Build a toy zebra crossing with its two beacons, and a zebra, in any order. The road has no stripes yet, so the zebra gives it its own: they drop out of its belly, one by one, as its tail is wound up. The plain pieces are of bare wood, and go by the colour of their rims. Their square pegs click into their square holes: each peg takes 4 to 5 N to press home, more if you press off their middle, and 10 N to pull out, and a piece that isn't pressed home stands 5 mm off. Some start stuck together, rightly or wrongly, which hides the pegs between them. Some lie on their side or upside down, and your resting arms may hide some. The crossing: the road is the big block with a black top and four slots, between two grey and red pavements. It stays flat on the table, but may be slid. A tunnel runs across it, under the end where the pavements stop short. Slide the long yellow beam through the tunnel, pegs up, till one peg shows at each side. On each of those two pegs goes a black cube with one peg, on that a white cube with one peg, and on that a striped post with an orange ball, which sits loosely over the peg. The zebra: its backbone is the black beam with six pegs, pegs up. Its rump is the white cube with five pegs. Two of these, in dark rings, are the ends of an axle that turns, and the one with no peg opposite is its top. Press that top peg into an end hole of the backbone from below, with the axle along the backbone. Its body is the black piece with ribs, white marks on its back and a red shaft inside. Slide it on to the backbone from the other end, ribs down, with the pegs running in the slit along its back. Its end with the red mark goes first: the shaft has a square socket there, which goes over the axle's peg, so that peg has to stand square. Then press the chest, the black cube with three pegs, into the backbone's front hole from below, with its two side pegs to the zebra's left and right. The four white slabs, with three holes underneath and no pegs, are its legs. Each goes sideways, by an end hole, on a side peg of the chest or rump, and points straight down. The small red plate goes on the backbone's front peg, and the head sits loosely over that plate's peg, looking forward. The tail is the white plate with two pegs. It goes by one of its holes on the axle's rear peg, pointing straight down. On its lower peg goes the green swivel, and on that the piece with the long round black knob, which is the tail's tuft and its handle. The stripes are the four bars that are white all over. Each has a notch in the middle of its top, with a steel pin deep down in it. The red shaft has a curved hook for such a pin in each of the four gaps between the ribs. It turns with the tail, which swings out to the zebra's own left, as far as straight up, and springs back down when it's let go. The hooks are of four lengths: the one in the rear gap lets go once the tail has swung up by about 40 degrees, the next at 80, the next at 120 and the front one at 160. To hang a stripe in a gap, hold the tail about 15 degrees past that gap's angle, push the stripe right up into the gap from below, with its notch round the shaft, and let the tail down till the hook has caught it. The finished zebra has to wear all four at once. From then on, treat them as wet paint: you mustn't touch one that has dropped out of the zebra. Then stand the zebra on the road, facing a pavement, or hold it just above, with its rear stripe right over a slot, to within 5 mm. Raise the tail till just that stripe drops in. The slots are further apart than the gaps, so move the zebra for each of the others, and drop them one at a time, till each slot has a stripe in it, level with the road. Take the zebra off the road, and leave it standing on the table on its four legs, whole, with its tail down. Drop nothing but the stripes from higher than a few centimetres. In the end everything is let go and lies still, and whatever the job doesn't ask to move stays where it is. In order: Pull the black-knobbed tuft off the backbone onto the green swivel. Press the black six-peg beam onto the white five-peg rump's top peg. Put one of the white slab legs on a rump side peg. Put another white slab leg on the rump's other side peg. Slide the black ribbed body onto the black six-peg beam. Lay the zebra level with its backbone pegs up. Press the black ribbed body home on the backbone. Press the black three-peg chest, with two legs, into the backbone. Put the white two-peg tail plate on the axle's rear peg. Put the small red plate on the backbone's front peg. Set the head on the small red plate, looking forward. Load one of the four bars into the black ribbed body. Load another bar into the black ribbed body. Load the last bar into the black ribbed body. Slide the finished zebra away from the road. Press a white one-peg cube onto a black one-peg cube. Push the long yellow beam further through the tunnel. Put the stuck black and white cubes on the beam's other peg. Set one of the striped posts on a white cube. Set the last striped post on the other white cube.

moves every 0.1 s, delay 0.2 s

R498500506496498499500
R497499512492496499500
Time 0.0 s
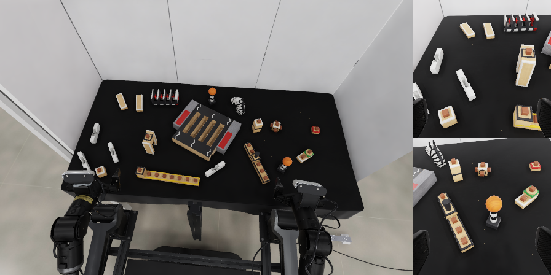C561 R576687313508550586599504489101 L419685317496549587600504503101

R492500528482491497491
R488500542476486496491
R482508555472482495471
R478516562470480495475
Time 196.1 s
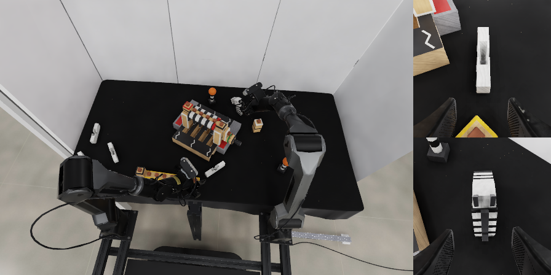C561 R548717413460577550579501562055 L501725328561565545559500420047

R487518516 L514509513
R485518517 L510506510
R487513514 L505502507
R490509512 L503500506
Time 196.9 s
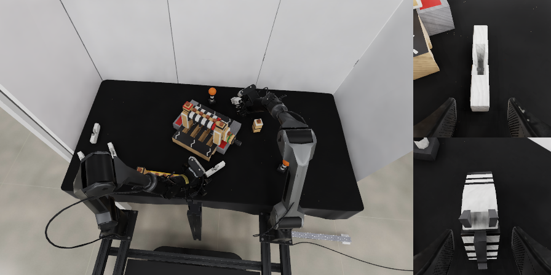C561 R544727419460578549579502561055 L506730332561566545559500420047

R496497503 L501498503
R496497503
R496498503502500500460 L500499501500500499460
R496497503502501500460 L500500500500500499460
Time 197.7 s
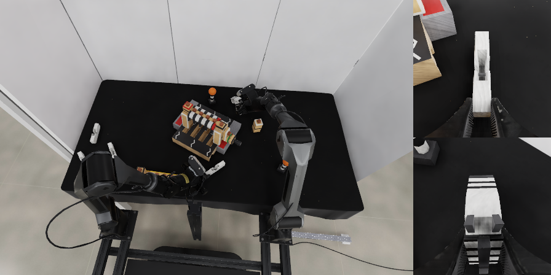C561 R543726420460577550579501561028 L506729333562564546560500420016

L499501499
L499501499
hold
hold
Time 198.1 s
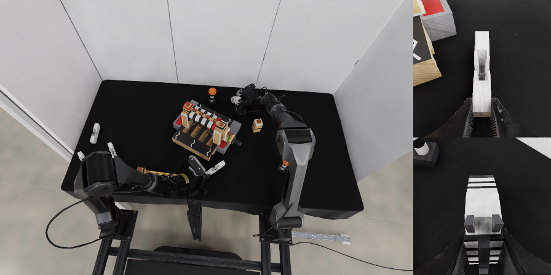C561 R543726420460577551579501561028 L506729333562564546560500420016

hold
hold
hold
R500495500 L499490499
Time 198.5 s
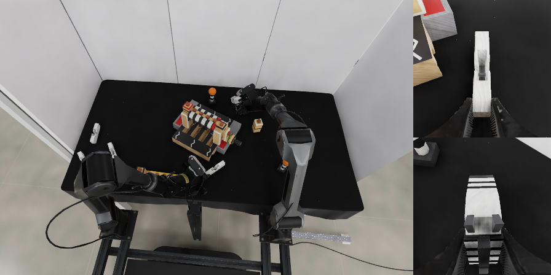C561 R543726420460577551579501561028 L506729333561564546560500420016

R500490500 L500480499
R494475497 L500477499
R489462494499499501490 L502477500
R472448487498496502490 L503484501
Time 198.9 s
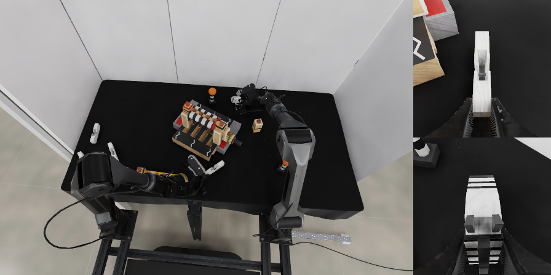C561 R543725420460577550579501561028 L505726333560565546560501420016

R458441481497495503490 L504489500
R444441473496493503490 L504492500
R437443469496492503490 L504493500
R434445466497491501490 L504493501
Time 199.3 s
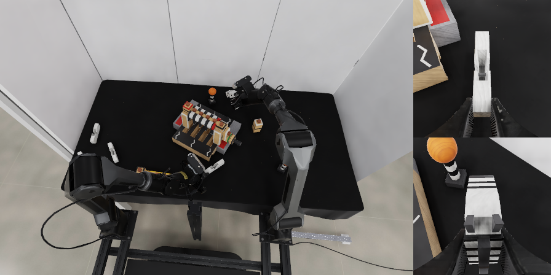C561 R531708416455577546576505565028 L505724332560565546560501420016

R435446465498491500490 L504493501
R436447464500490499490 L503494501
R436448463502489498490 L502496501
R437456467505487497490 L501498500
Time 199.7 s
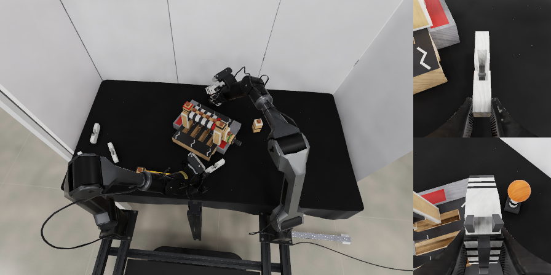C561 R507692406449577539568508573028 L506722333561565546560500420016

R437465472506486496490
R450484483505489496490
R462498492504491496490
R481504498502496497490
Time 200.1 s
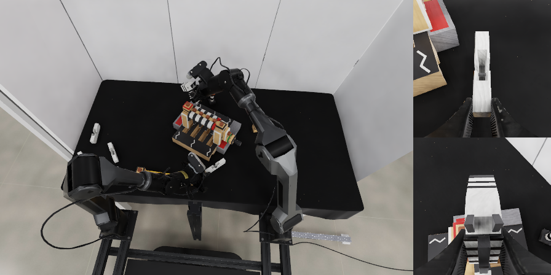C561 R485678396444575535554501584028 L506722333561564546560500420016

R495503502
R502500503
R502498502
R503498502
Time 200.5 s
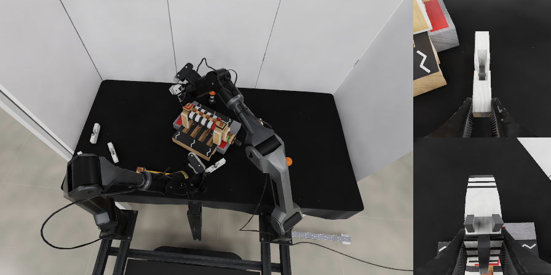C561 R480680395444576533551500586028 L506722333561564546560500420016

R503499502
R502499502
R501498501
R501498501
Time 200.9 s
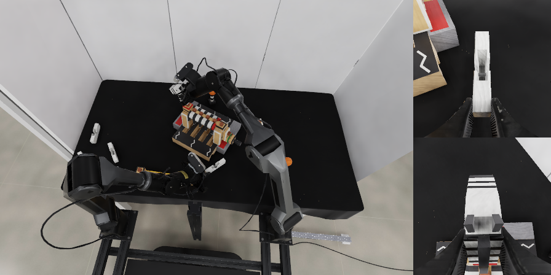C561 R480679395445576534551499586028 L506722333561564546560500420016

hold
hold
hold
R500501500
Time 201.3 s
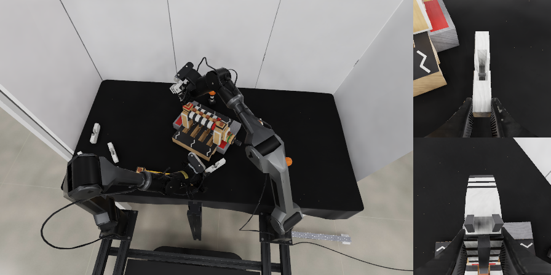C561 R480679396445576534551499586028 L506722333561564546560500420016

R499502500
R499503500
R499505500
R500506500
R500506500
R500503501
R499500501
R499500501
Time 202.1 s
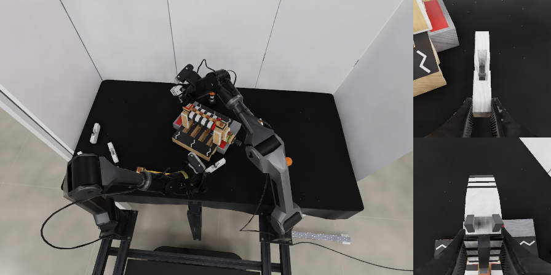C561 R480682395446578533552500585028 L506722333561564546560500420016

R499500500
R500500500
hold
hold
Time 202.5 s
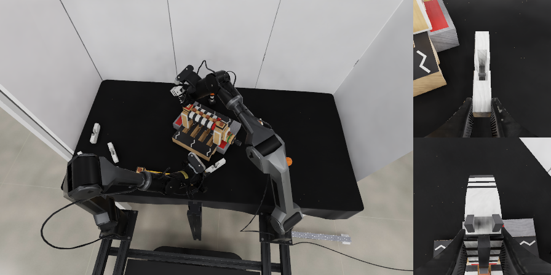C561 R481683396446577534552499585028 L506722333561564546560500420016

R499500500
hold
hold
hold
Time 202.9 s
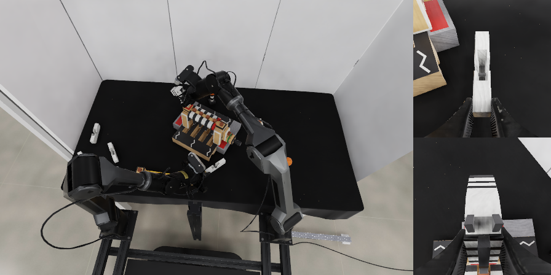C561 R481683396446577534552499585028 L506722333561564546560500420016

hold
hold
R500501500
R500504500
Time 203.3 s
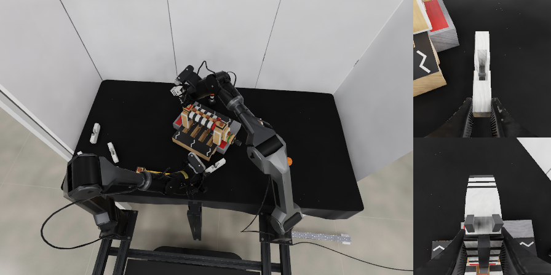C561 R481683396446577535552498585028 L506722333561564546560500420016

R500506500
R500508500499500499490
R500510500
R500510499
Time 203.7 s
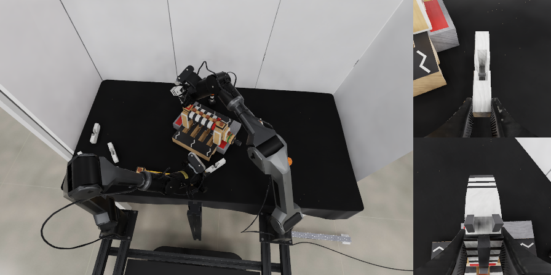C561 R480683396445576535552498586028 L506722333561564546560500420016

R500511500
R500511500
R500511500498500498490
R500510500
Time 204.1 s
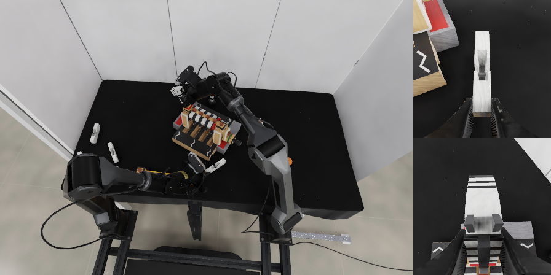C561 R480682396445575536552498585028 L506722333561564546560500420016

R500509500
R500507500
R501506500
R501505500499500499490
R501505500
R500505500
R500505500
R500505500
R500505500
R500505500
R501505500
R501505500
R501505500
R500504500
R500504500
R500504500
R500504500
R500503500
R500503500
R500503500
R500503500
R500503500
R500503500
R500502500
R500502500
R500502500
R500502500
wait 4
R500502500
R501503500
R501505500499500499490
R500507500
R500509499498500498490
R500511499497500498490
R501511500496500497490
R500512500496500496490
